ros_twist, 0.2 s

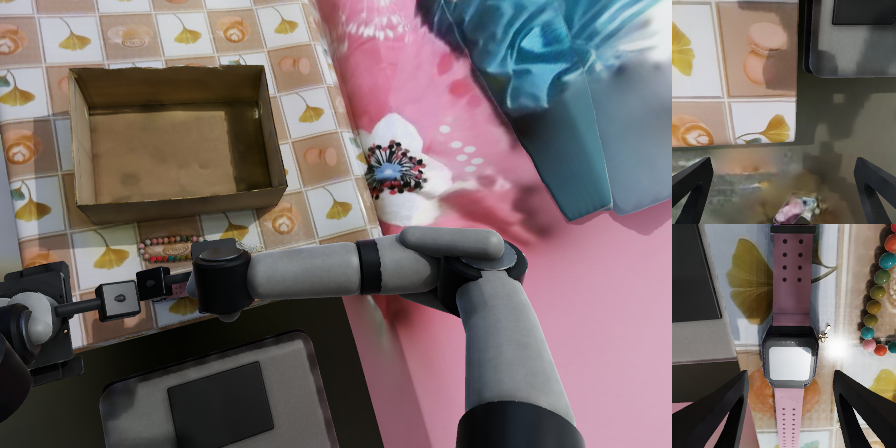R 313 -32 41, 0 -1 -100, 100 -6 0, 56. L 288 176 131, -5 -1 -100, -100 -1 5, 90. Camera 213 5 798, 19 -32 -93, -26 -93 27

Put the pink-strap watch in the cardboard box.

right_twist: {linear: {x: 0.001, y: 0.002, z: -0.021}, angular: {x: -0.01, y: 0.00, z: 0.02}}
right_gripper: {position: 0.056}
left_twist: {linear: {x: 0.000, y: 0.000, z: 0.000}, angular: {x: 0.00, y: 0.00, z: 0.00}}
left_gripper: {position: 0.089}
